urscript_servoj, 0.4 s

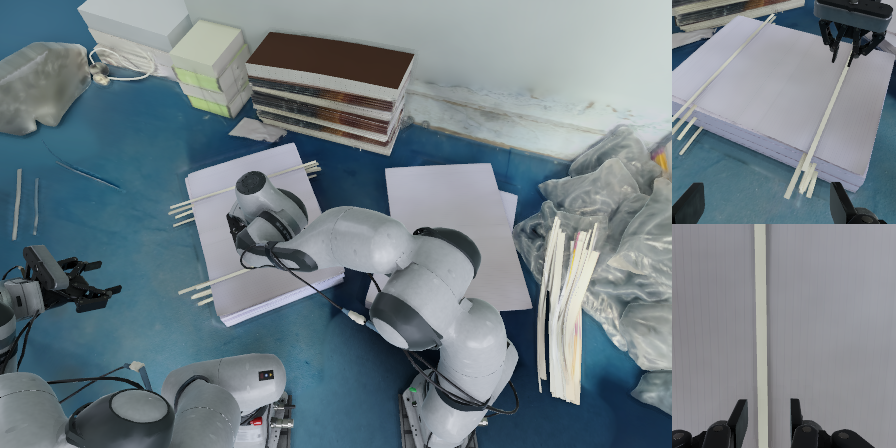R joints 46 19 4 -110 -2 130 -61, 408 211 182, 2 1 -100, 93 36 2, 34. L joints 8 -31 60 -133 -18 101 111, 249 573 355, 52 -50 -69, -70 -71 0, 89. Camera -86 21 1237, 47 0 -88, -1 -100 -1
servoj([0.7983, 0.3309, 0.0658, -1.9205, -0.0431, 2.2662, -1.0620]) # right
rq_move(157) # right
servoj([0.1420, -0.5440, 1.0502, -2.3177, -0.3096, 1.7710, 1.9314]) # left
rq_move(0) # left

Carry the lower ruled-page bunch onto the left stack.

servoj([0.7959, 0.3041, 0.0696, -1.9109, -0.0290, 2.2125, -1.0638]) # right
rq_move(159) # right
rq_move(1) # left
